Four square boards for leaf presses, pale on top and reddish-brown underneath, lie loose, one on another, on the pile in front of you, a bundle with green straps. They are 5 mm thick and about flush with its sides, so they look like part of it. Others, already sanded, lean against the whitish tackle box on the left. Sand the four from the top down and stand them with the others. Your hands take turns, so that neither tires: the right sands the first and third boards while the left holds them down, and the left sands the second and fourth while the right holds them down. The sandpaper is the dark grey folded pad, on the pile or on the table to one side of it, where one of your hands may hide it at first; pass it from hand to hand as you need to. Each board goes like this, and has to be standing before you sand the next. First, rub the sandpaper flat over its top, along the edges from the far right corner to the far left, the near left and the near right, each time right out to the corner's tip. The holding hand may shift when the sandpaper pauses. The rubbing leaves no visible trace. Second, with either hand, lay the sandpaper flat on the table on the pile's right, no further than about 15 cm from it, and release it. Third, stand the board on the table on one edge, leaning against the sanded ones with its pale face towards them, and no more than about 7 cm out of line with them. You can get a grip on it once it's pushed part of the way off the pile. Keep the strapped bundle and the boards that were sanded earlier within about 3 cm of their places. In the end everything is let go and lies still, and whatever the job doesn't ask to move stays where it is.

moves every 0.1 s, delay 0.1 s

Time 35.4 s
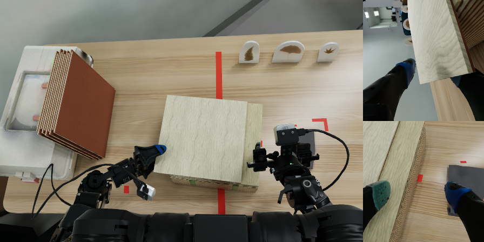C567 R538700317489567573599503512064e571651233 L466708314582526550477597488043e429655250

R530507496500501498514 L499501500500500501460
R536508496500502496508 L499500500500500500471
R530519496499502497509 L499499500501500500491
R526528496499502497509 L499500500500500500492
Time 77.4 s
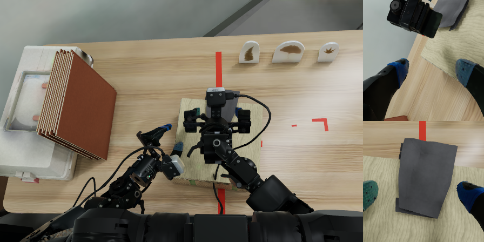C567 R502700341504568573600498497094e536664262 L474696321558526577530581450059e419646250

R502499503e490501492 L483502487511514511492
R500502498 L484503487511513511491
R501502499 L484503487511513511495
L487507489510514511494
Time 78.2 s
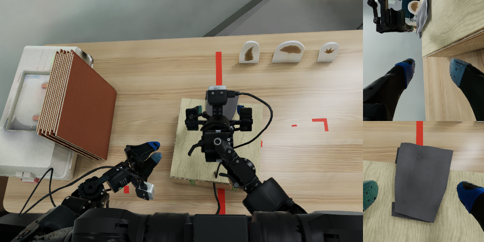C567 R503699342504567574600497497094e534664260 L464702313577525559489596474044e418645250

L499511501506506505500
L501511499504506504500
L503510498503506503500e511512500
L502509499503505503500e511511499
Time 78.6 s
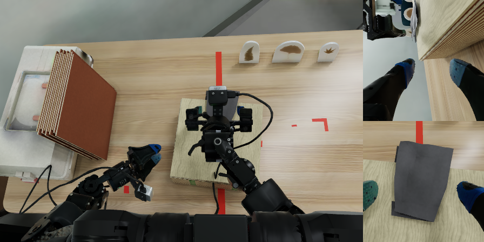C567 R503700342505567574600497496094e533664260 L464706314580526554481597482044e422649252

L500508501503502503500
L501508499503504504500
L501506501503504503500
L502504500502503501500
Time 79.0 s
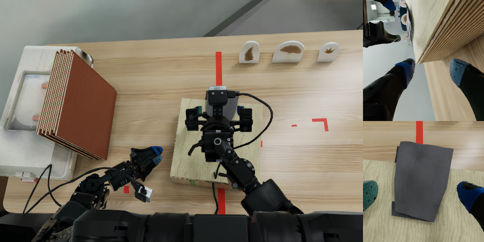C567 R503700342505567574600497496094e533664259 L464709314580527553478596485044e424651253

L502503498e505505499
L502501498e504503497
hold
L501501498
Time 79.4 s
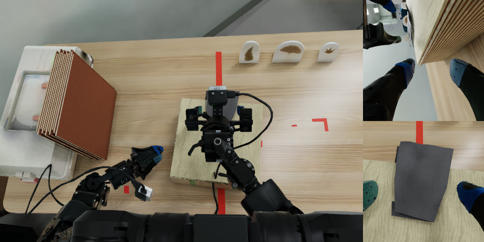C567 R503700342505567574600497497094e533664259 L464709314581526553477597488044e426653253

L502501498
L501501498
hold
hold
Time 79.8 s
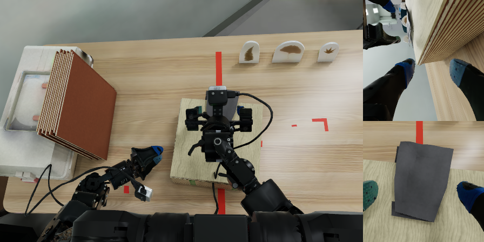C567 R503700342505567574600497497094e533664259 L464709314581526552477596488044e426653253

hold
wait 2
R501512499500501500500
R502524498500502500500
R502525496
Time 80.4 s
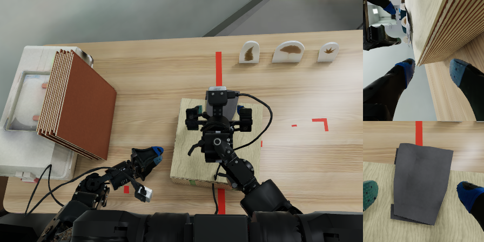C567 R504703343506566575600497495094e532664259 L464709314581526552477596487044e426653253

R501516497
R499508500
R499508500
R500506500
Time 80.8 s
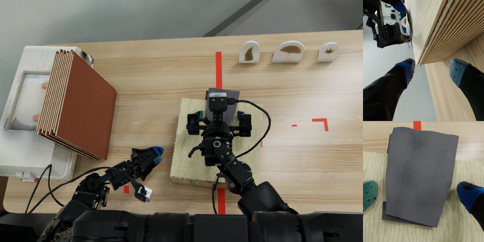C567 R504707343506565575600496495094e531664259 L464709314581526552477596487044e426653253

R501505499
R501505498498500501460
R501505498498501500460
R502504498498501500468
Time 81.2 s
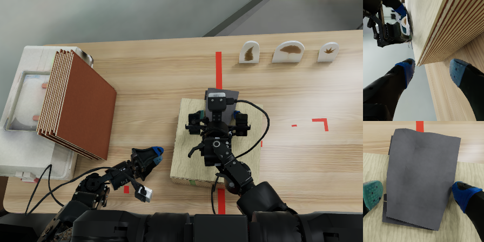C567 R503708343505565576600497495083e530664259 L464709314581526552477596487044e426653253

R502504498498501500468
R503504498498500500468
R513493493
R525483488
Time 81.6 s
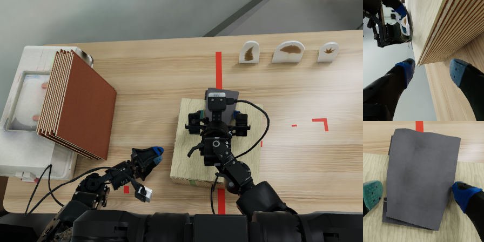C567 R504707342505566575600498495083e532664258 L464709314581526552477596487044e426653253

R531483486501499499490
R529486488503497500490
R528489488503497501490
R530490488503498501490
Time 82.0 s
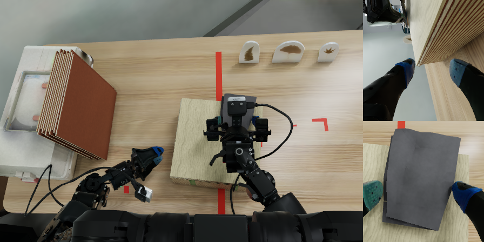C567 R516705336505568573600496497083e542665251 L464709314581526552477596487044e426653253

R530490488503498501490e518496475
R530490488e515495475
R530490488502499501490
R531491488502498501490
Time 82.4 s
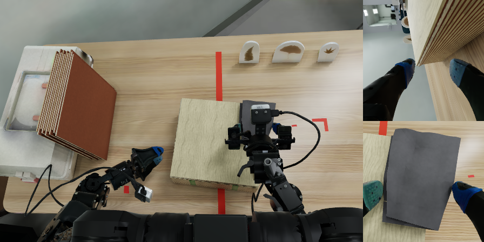C567 R529704330503569573600497500083e551663242 L464709314581526552477596487044e426653253

R531490490503498500490
R529498489503498500490
R528505489503498500490
R524508490
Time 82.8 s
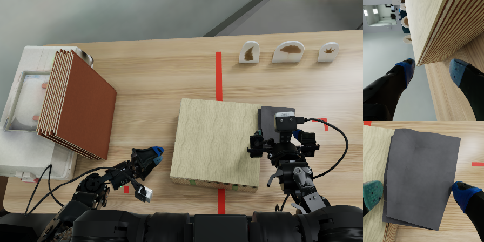C567 R543704324500567574600497503083e559658235 L464709314581526552477596487044e426653253

R521516491
R519522493502499501490
R520527491
R522526491500499499490
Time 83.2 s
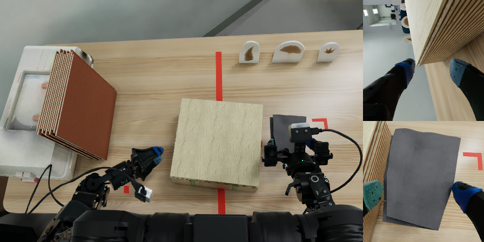C567 R552713320499567574600497504083e562656232 L464709314581526552477596487044e426653253

R520526491
R520526492501499500490
R514526495
R509524500
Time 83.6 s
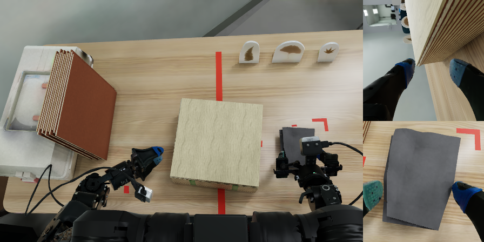C567 R560724315498568573600497505083e563656233 L464709314581526552477596487044e426653253

R502517503
R496512503
R495504505502498500514
R495502502500499500513
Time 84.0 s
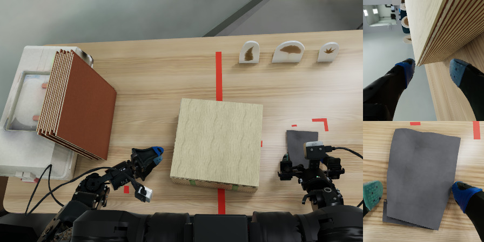C567 R562729316499566575600497504083e562658236 L464709314581526552477596487044e426653253

R495502499499499500511
R493502499
R493502499
R493502499
R494502499
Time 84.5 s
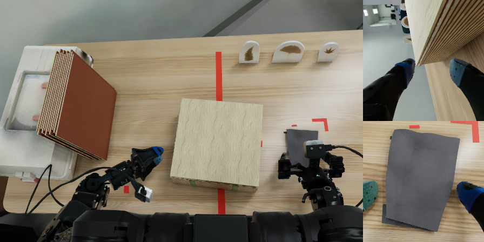C567 R562729317499566575600497504094e562657235 L464709314581526552477596487044e426653253

R496479498
R496456498
R490442504503499502491
R483441510505498503491e505489483
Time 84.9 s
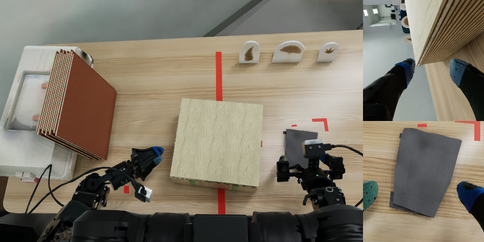C567 R559721314498570571600497506092e564655231 L464709314581526552477596487044e426653253

R473450507504497504485e499494487
R471455507504497504489
R467471507504496505474
R466485506504496506478
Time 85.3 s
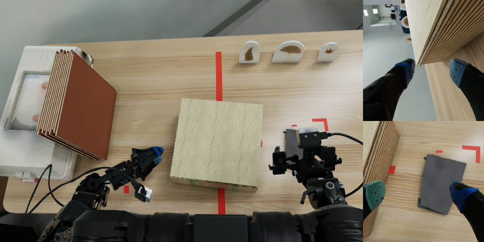C567 R549705316491569572599502510071e565652227 L464709314581526552477596487044e426653253

R469494504502497505489
R476493507503498504478
R481494508504498503479
R485495507503498502489
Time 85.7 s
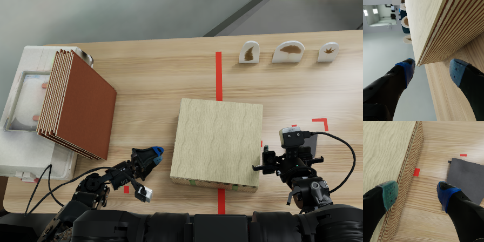C567 R538704315484569571599508515041e562654227 L464709314581526552477596487044e426653253

R488496506503499502500
R491496506503500502500
R492497505502500502500
R494495506503500501500
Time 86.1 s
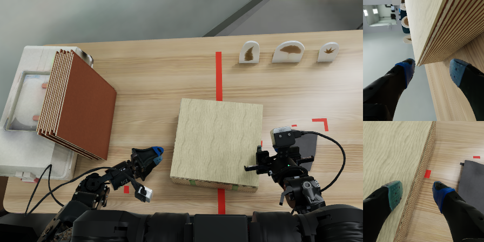C567 R532705316480568570598511517035e560656228 L464709314581526552477596487044e426653253

R494496506503500501500
R494496506503500501500
R495496506503500501500
R498495506
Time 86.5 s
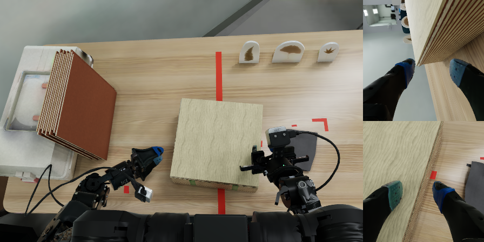C567 R529705316479568570598512518035e559656229 L464709314581526552477596487044e426653253

R501495506
R502494506
R502494505
R502494505
R501494505
R501496504
